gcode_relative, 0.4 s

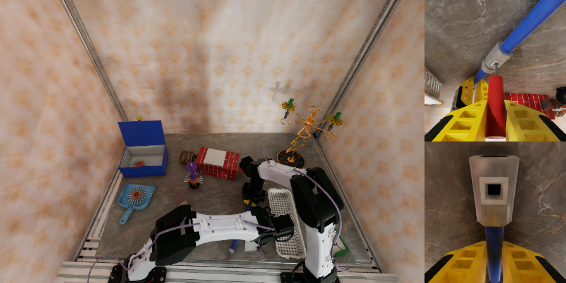R 295 -129 16, -15 6 -99, -42 -91 1, 14. L 198 -96 85, 56 7 -82, -8 100 3, 15. Camera -86 24 823, 69 3 -72, 4 -100 -1

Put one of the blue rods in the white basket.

T1 G91 G1 X7.7 Y-3.9 Z0.3 A0.0 B0.0 C0.0 S3.7
T2 G91 G1 X0.0 Y0.0 Z0.0 A0.0 B0.0 C0.0 S0.0
